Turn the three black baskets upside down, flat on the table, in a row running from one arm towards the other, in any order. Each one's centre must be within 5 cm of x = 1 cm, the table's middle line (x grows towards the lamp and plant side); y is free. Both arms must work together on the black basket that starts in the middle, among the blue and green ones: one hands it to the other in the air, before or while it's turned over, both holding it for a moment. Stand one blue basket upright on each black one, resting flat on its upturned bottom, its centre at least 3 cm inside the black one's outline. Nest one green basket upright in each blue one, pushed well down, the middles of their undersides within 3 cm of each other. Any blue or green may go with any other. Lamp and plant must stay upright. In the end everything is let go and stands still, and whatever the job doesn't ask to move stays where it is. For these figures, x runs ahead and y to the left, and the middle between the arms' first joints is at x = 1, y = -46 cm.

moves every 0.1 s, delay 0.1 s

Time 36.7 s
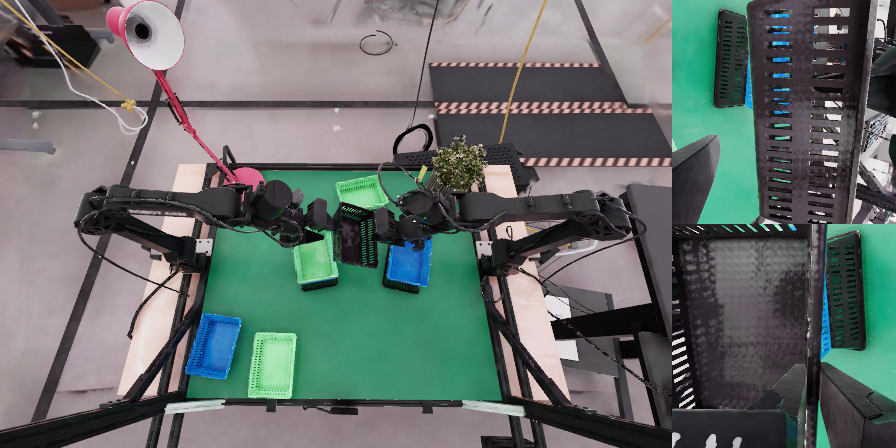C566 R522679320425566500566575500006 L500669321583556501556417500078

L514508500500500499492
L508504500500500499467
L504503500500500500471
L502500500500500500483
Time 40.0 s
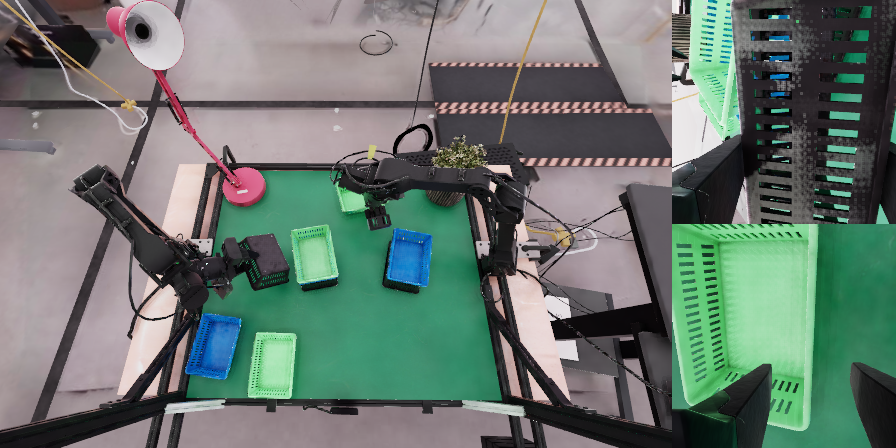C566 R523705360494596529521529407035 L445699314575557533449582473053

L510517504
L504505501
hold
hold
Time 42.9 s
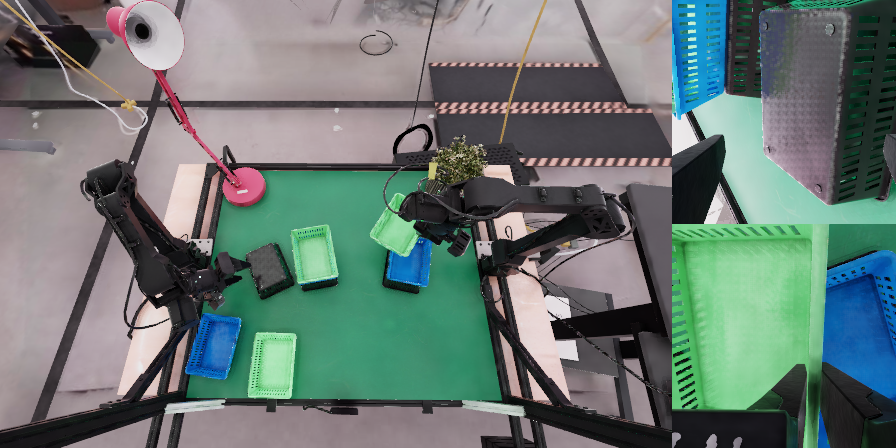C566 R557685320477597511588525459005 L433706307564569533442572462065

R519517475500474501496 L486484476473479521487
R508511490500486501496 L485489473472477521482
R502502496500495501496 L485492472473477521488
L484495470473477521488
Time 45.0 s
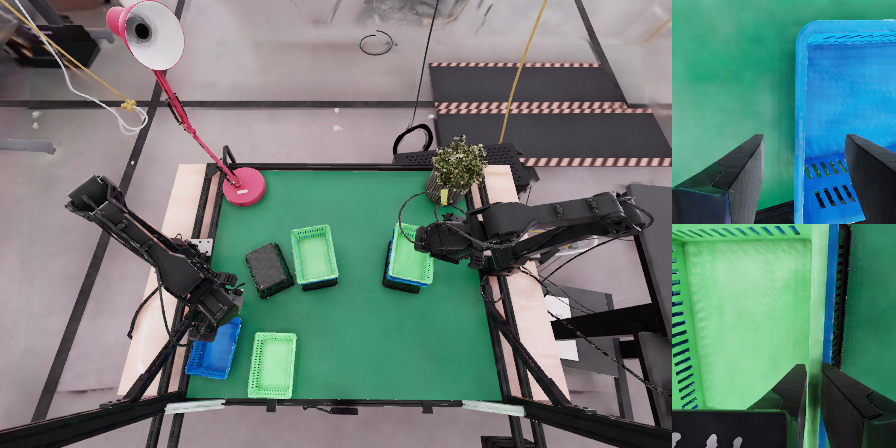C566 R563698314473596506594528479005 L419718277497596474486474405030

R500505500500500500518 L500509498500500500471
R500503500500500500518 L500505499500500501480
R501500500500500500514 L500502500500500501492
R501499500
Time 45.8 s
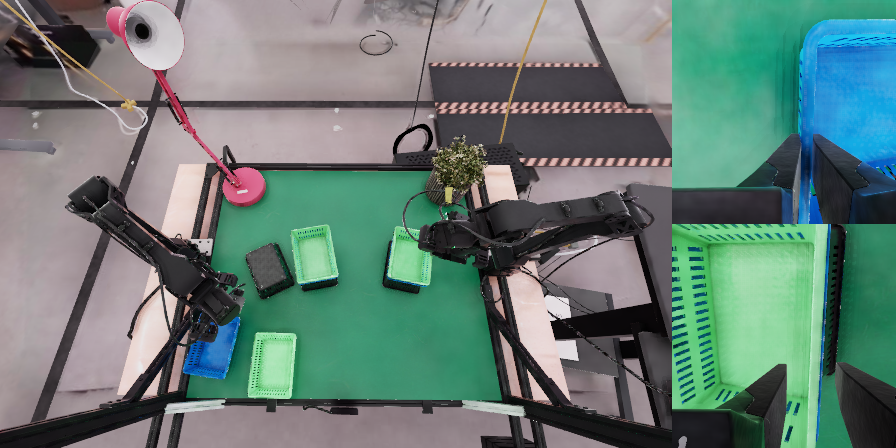C566 R565689314469595505592532478034 L420713281496596474489473404005

R499464502493505524540 L520467553501486500497
R498483502494503522524 L523474558501484500497
R498495502497502512512 L524481562501482499497
R499499500499500504500 L524485563501482499497
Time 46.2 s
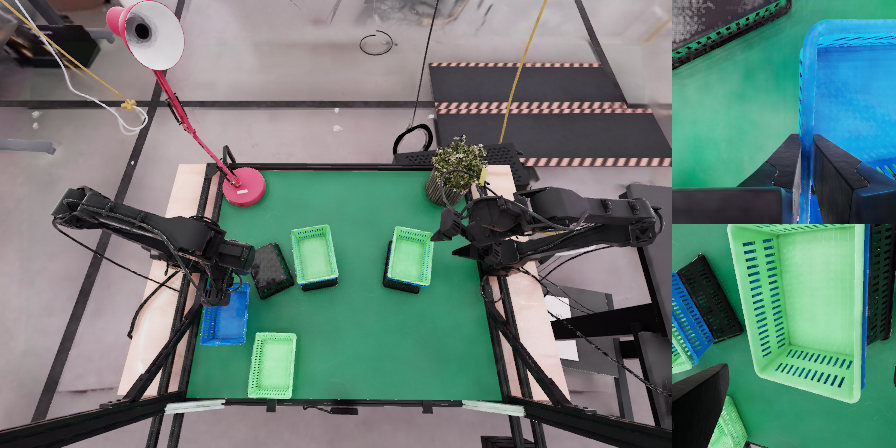C566 R565678315442582499578555470077 L429702303502597475511474404005

L523491563500481500497
L523494562500480500497
L518498548499482500497
L513501533499484500497
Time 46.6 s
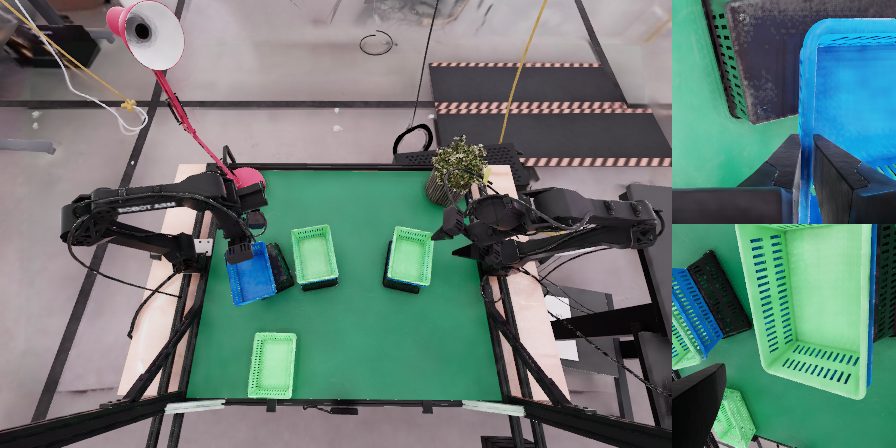C566 R565679315443582500578555470077 L438699326509597475535474410005

L507502516499491500497
L503500505
hold
hold
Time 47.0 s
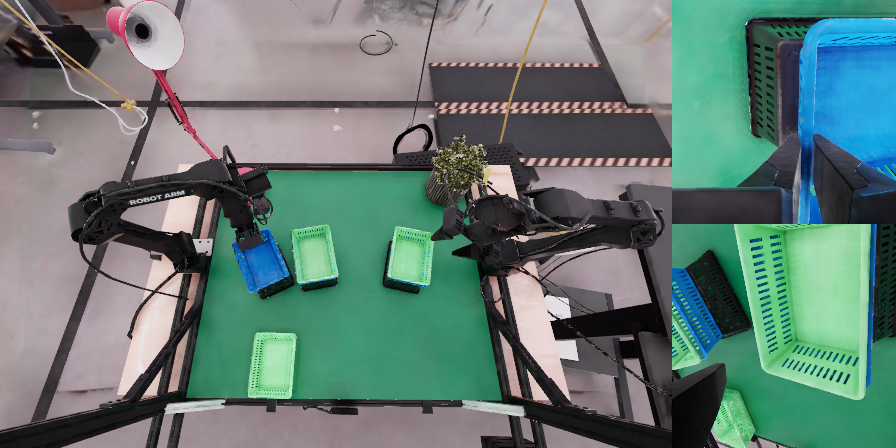C566 R565679315443582500578555470077 L439700330511596475543473414005

hold
L500506502501500500497
L499513505
L498515503
L499513501
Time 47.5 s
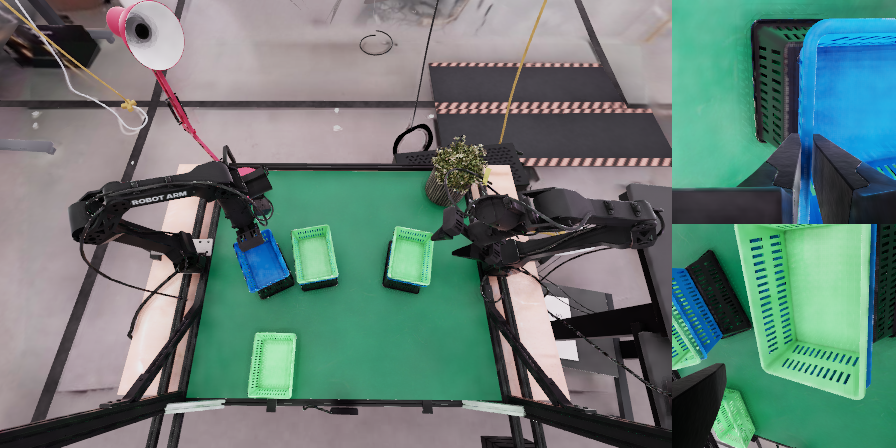C566 R565679315443582500578555470077 L439703331511596476543474413005

L500508500
L499504500
L499501500501500500519
L500499500501500500519
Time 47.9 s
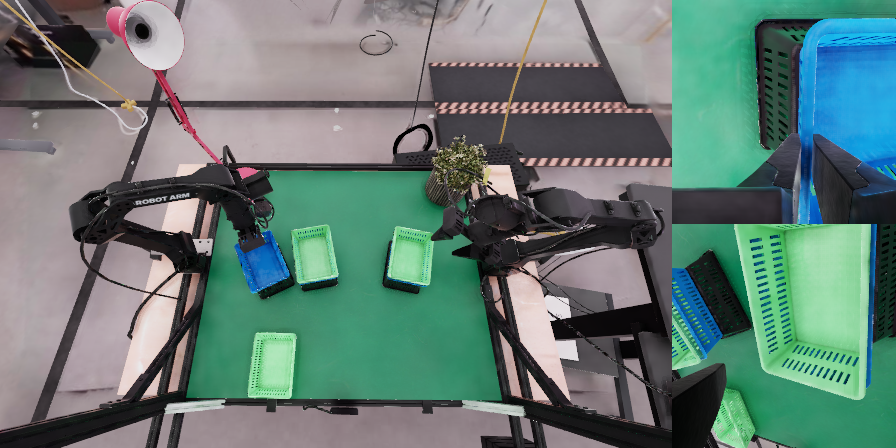C566 R565679315443582500578555470077 L439705331511597476542474413008

L500499501500500500514
hold
L497488503
L496474506
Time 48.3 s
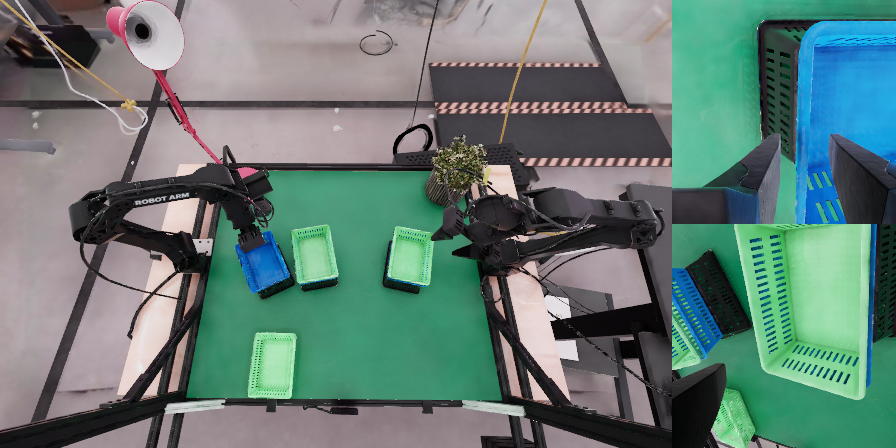C566 R565679315443582500578555470077 L439704332511597477543474413022

L496469501503508499500
L497472495505516499500
L498481471508530499507
L499488451511540498507
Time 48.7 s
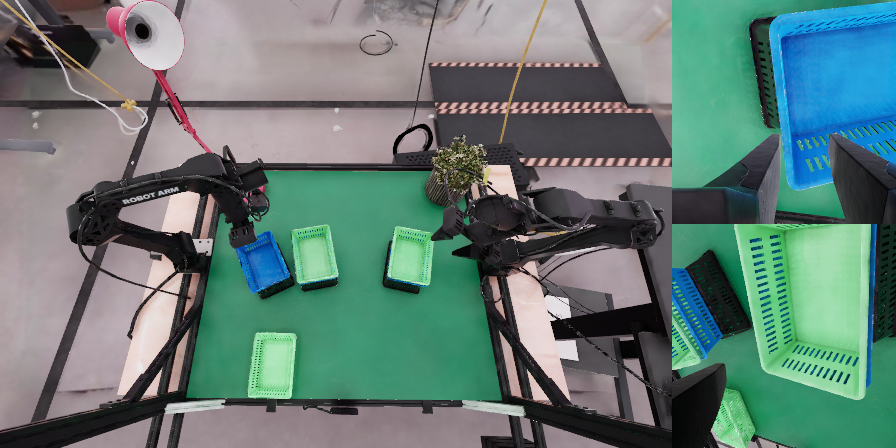C566 R565679315443582500578555470077 L438693328507598480522479405024

L500495437512543497507
L501500434511541496500
L500504432510539495500
L501505431509539494500
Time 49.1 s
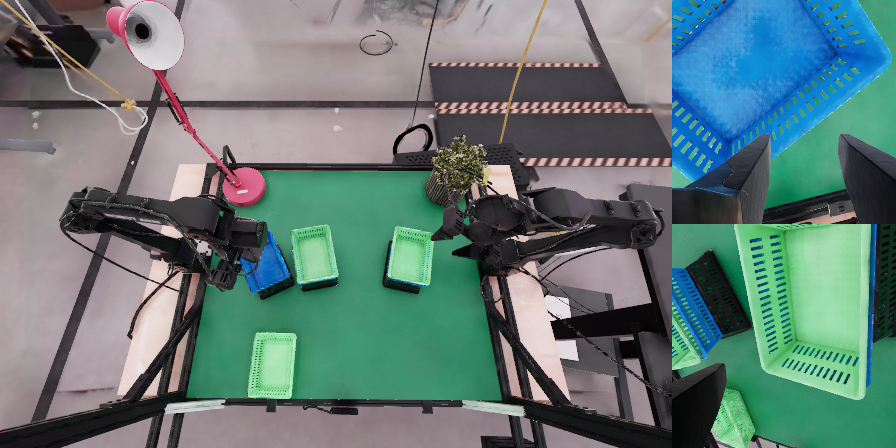C566 R565679315443582500578555470077 L438692302504600492463494407031

L501507432509538494505
L502509432509538494505
L502511432508539493500
L502511432508539492500
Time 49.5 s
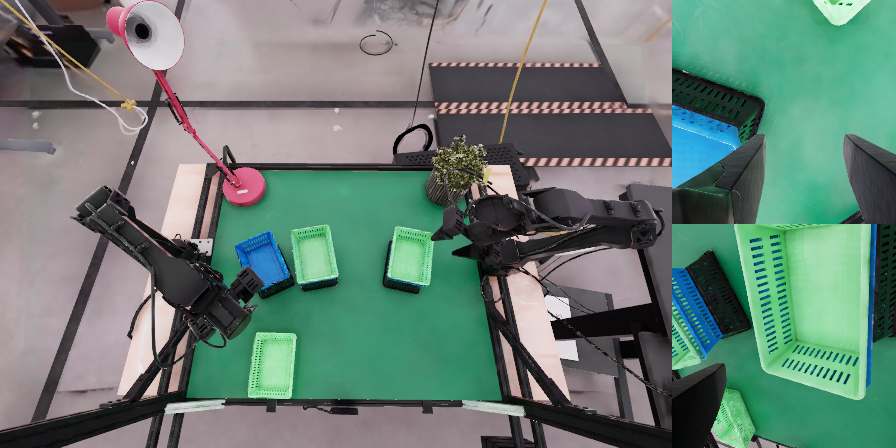C566 R565679315443582500578555470077 L438696275511599500420509440036

L503514435507540490500
L504517438507541490500
L505517456506534491500
L505516472505527493500
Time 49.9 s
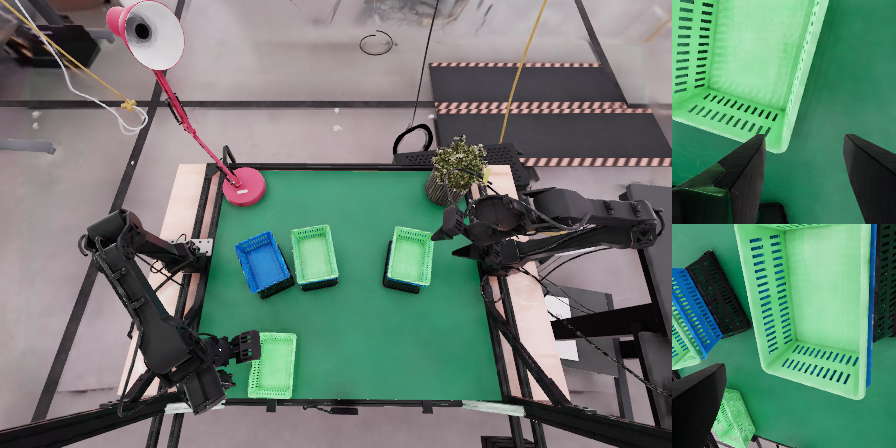C566 R565679315443582500578555470077 L440702251523597500403523492036

L504509489502514496500
L500504497501505499500
hold
hold
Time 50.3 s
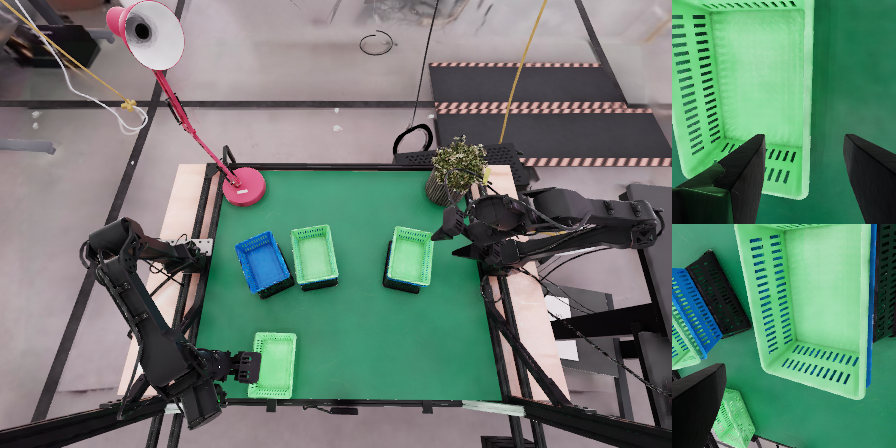C566 R565679315443582500578555470077 L441704249526597499404526504036

hold
L504514500
L507527499
L508533499
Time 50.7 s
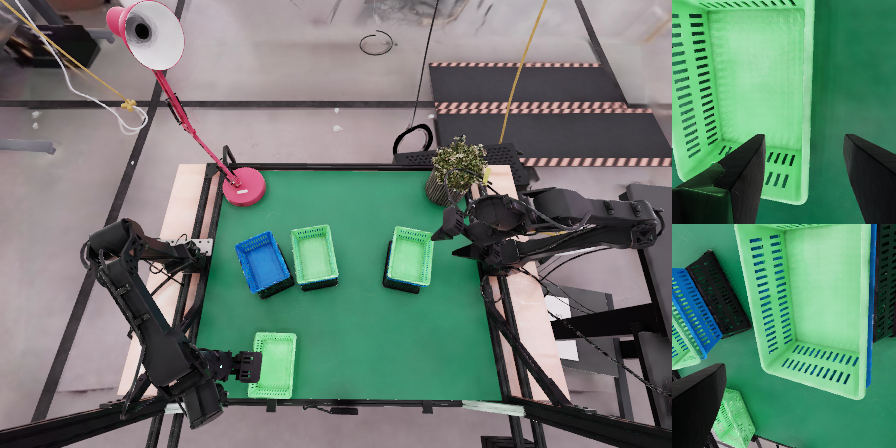C566 R565679315443582500578555470077 L442710249526597499404526503036

L508531499
L506523499500500500483
L505516499500500500483
L502509500500500500471
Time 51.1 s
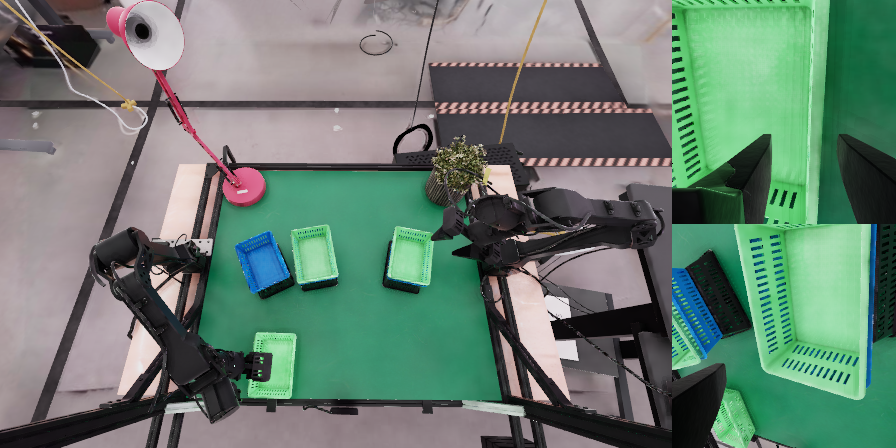C566 R565679315443582500578555470077 L444719248526597499404526503020

L501505500500500500480
L501502500500500500492
hold
L499489502
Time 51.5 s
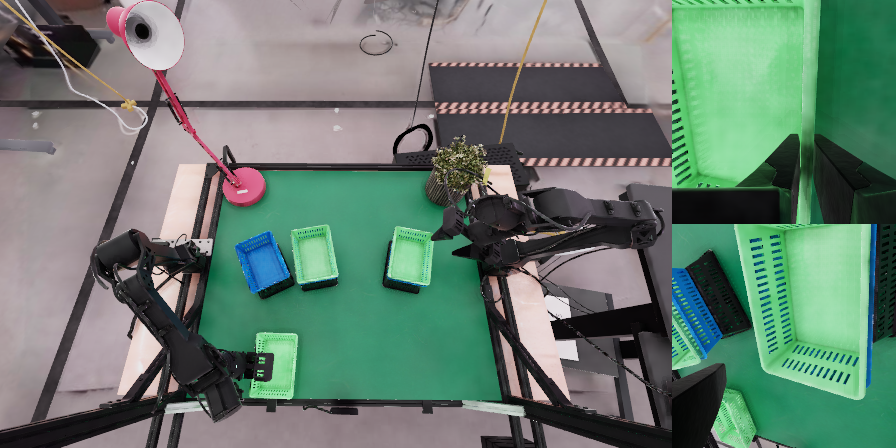C566 R565679315443582500578555470077 L445720248526597499404526503005

L499476503
L498456511500499500496
L497444521500498500496
L495444536500494500496
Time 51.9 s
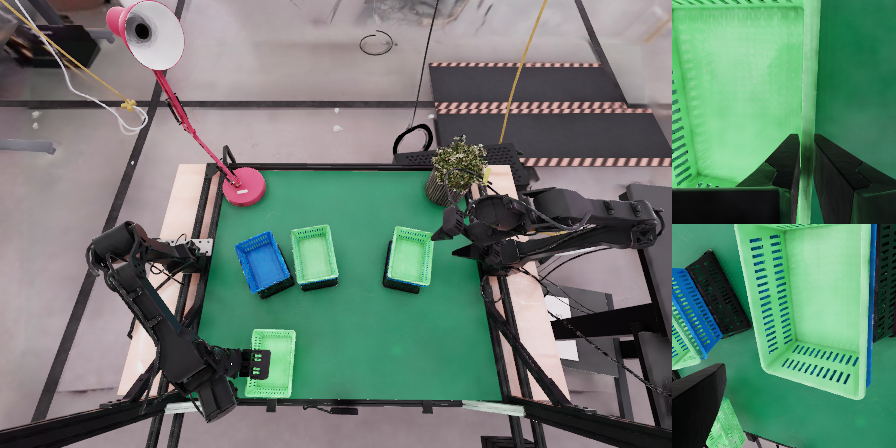C566 R565679315443582500578555470077 L444705253526597499403526502005

L493449546500491500496
L491461557500489500496
L491470563501488500496
L490482567501486500496
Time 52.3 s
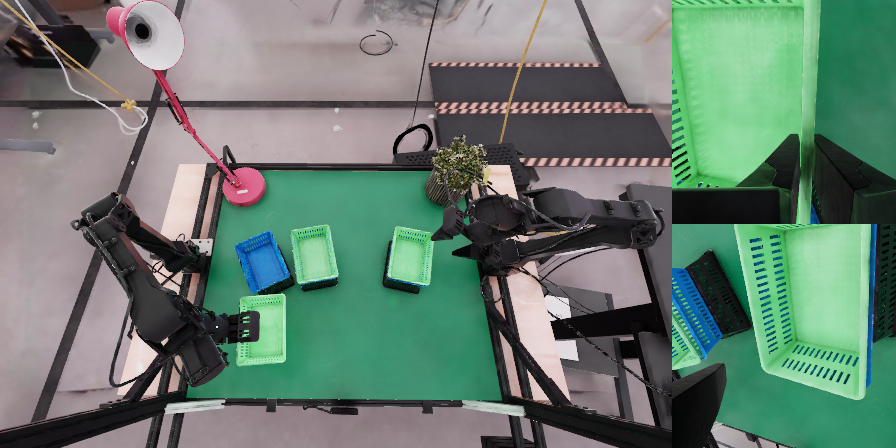C566 R565679315443582500578555470077 L441688274526597503404526488005

L490488569501485501496
L490498569501484501496
L490504568501484500496
L493513551500486500496
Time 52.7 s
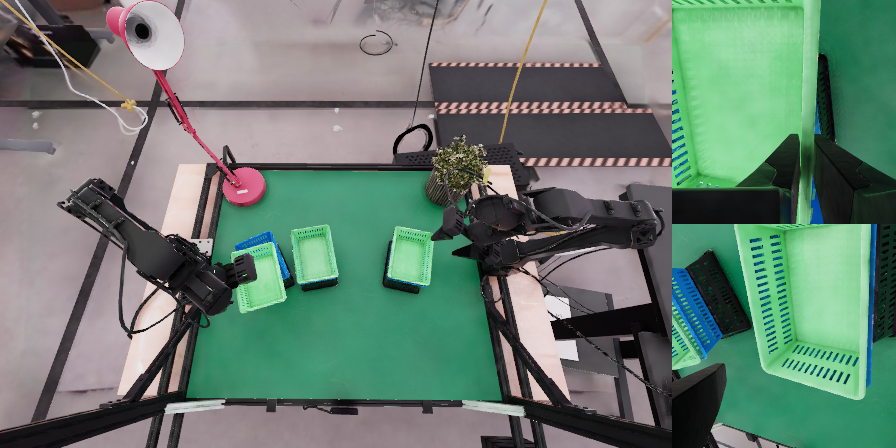C566 R565679315443582500578555470077 L438685298524597509408526470005

L495517533500489500496
L497512514500494500496
L499504505
hold
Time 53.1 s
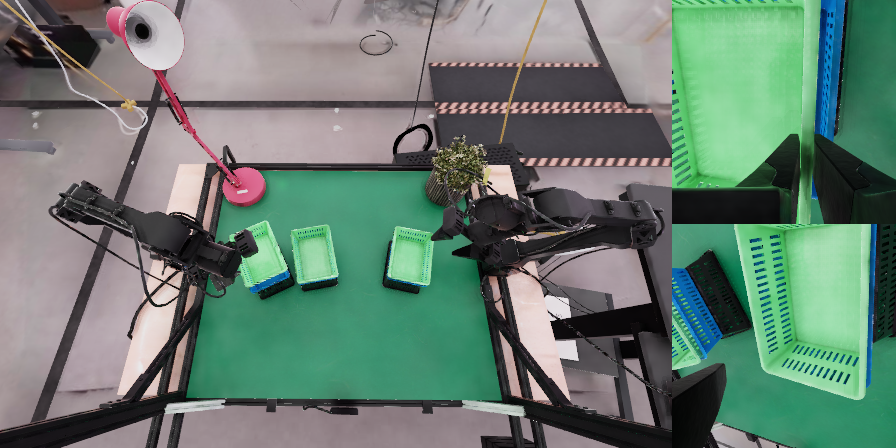C566 R565679315443582500578555470077 L436690310523597512413525458005

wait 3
L499508499
L498517499
L498520499
L499518499499500499496
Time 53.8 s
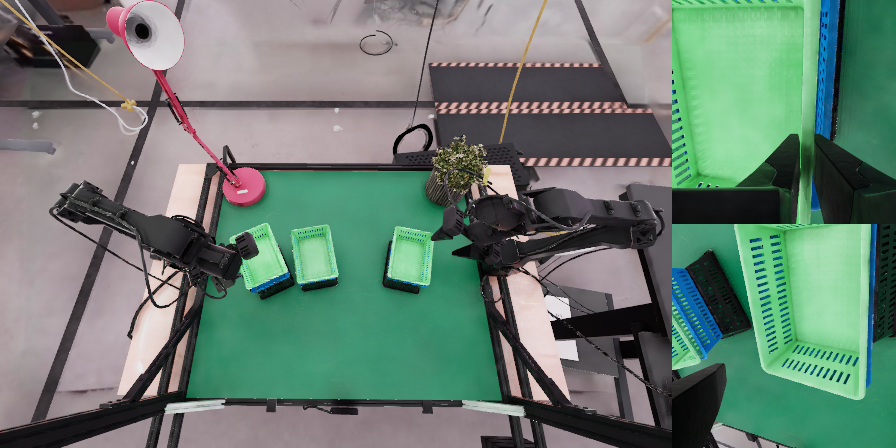C566 R565679315443582500578555470077 L435695309523597512413525459005

L499513500
L500509500
L500505500500500500518
L500503500500500500518
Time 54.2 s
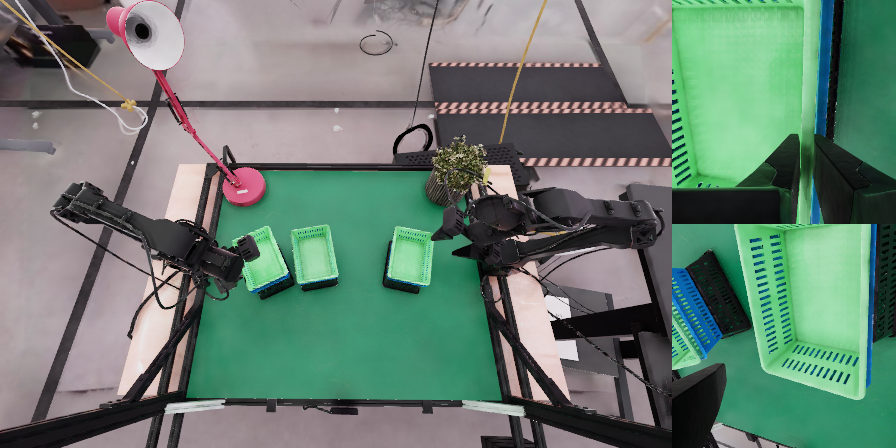C566 R565679315443582500578555470077 L435699309523597511413526458008

L499500499500500501514
L500498500
L497487499
L494477497
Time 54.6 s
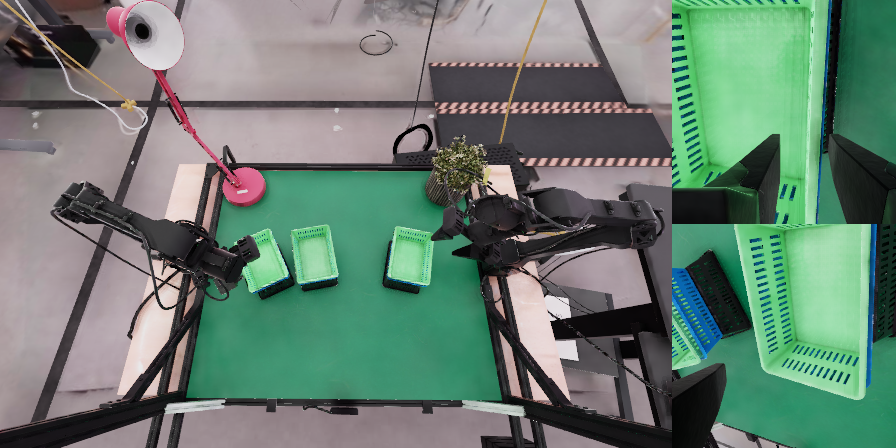C566 R565679315443582500578555470077 L435697309523597511413526458022

L495468497496497496523
L498465500492494493523
L513465506484489484540
L523468510479485477536
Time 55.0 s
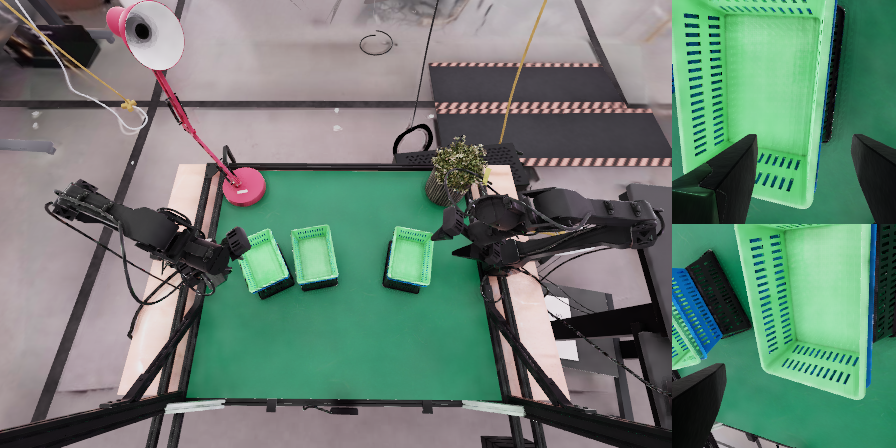C566 R565679315443582500578555470077 L434686309530595505418529451049

L522480510483487478524
L515492506488491482507
L506499502494496491500
L502499500498499497500
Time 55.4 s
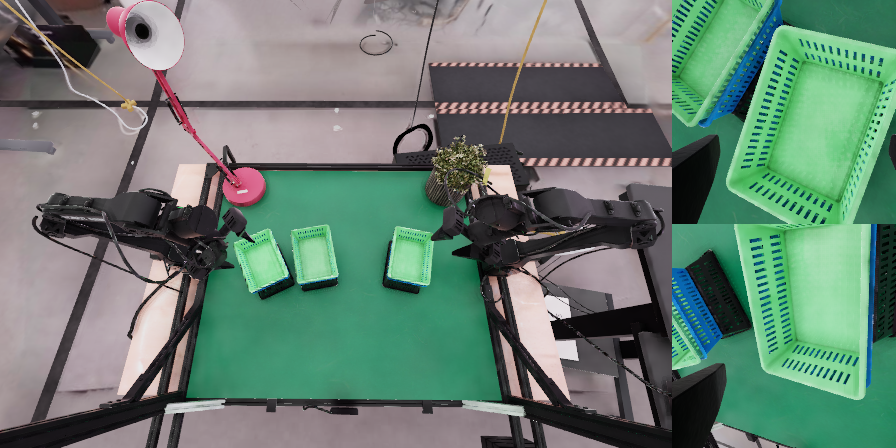C566 R565679315443582500578555470077 L442679312556583493437536431078

hold
hold
hold
hold
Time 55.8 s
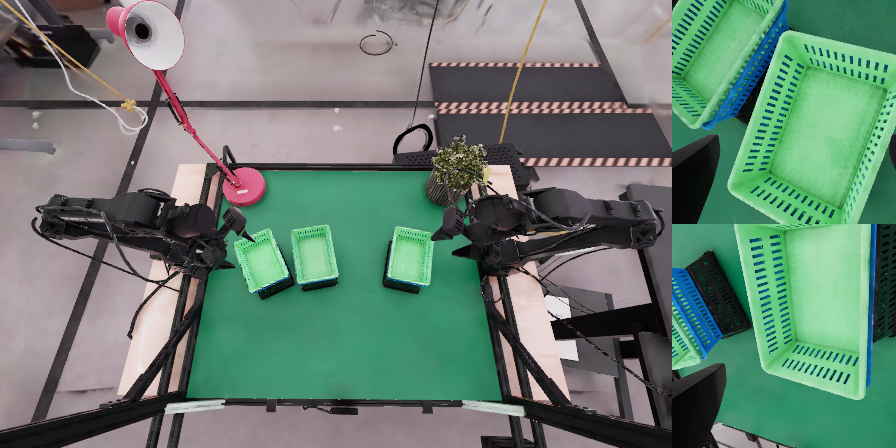C566 R565679315443582500578555470077 L442679312555583492437536432078

hold
hold
hold
hold
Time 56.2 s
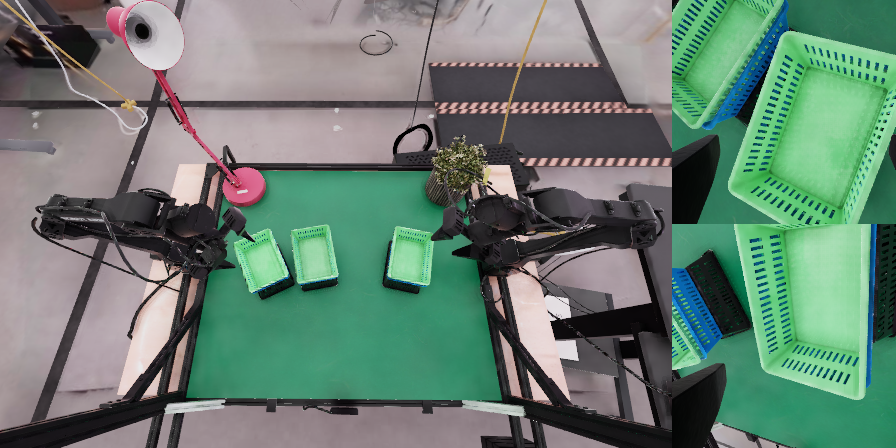C566 R565679315443582500578555470077 L442679312555583492437536432078

hold
hold
hold
hold
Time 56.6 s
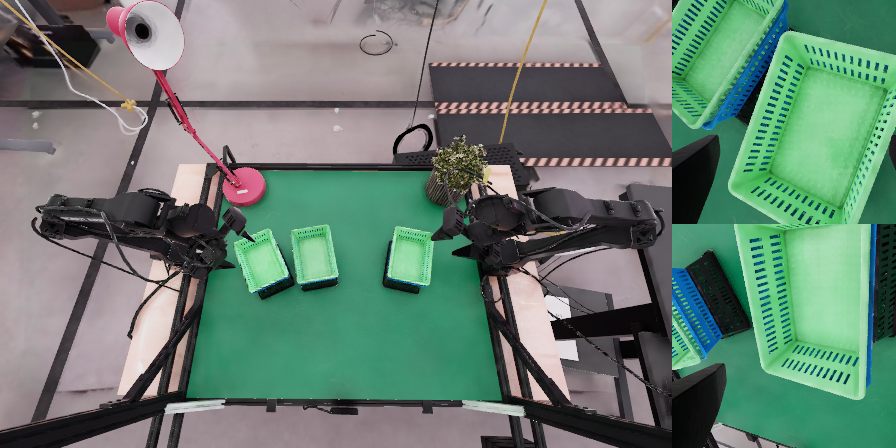C566 R565679315443582500578555470077 L442679312555583492437536432078

hold
hold
hold
hold
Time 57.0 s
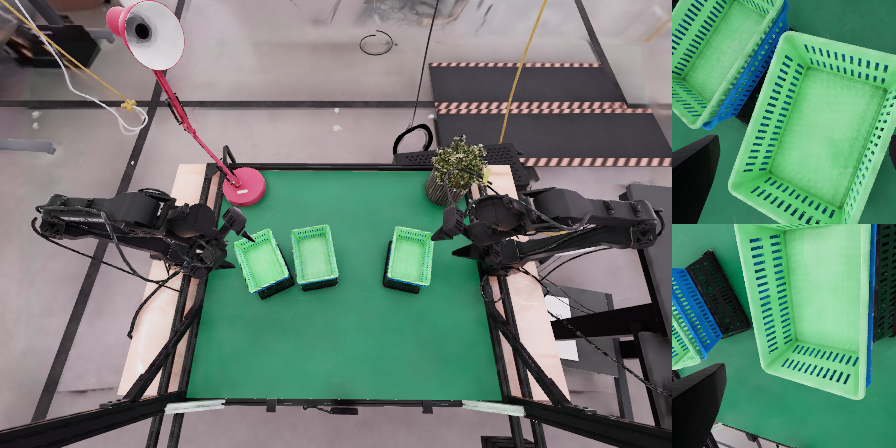C566 R565679315443582500578555470077 L442679312555583492437536432078

done
